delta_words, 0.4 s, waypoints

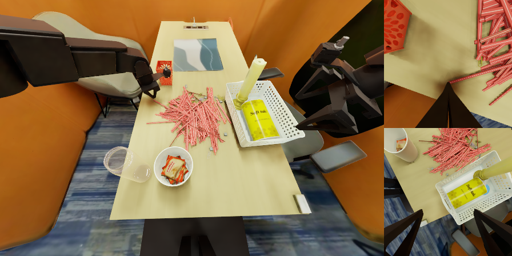R 265 223 185, -35 93 14, 40 1 92, 99. L -174 418 418, 6 100 4, 49 0 -87, 0. Base. Camera 444, 1 86 51, 100 -1 0

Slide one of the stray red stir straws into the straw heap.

R right 0 tipaway 0 open 1 L down 4 tipaway 0 B500500500
